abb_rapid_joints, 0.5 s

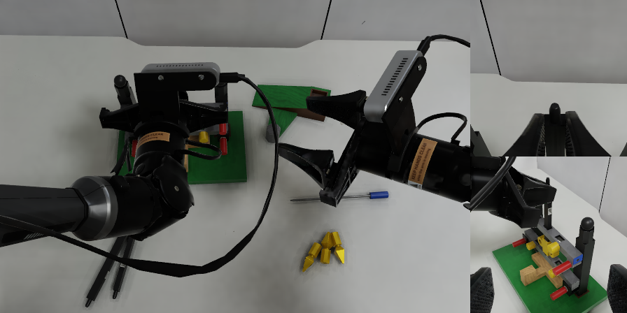R joints 6 83 -31 -73 -53 39, 298 -96 235, 48 83 -28, 87 -50 1, 69. L joints -52 106 -50 -72 -54 36, 393 83 193, 94 5 -33, 5 -100 0, 12. Camera 11 -14 700, 47 0 -89, 1 -100 0
T_ROB_R: MoveAbsJ [6.5,83.2,-30.7,-72.7,-53.1,38.6], vmax, fine, tool0;
T_ROB_R: g_MoveTo 69.3;
T_ROB_L: MoveAbsJ [-51.5,106.3,-50.1,-72.1,-54.1,36.4], vmax, fine, tool0;
T_ROB_L: g_MoveTo 11.5;

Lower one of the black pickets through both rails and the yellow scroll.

T_ROB_R: g_MoveTo 70.2;
T_ROB_L: MoveAbsJ [-51.4,108.8,-49.1,-69.6,-55.4,32.0], vmax, fine, tool0;
T_ROB_L: g_MoveTo 0.0;
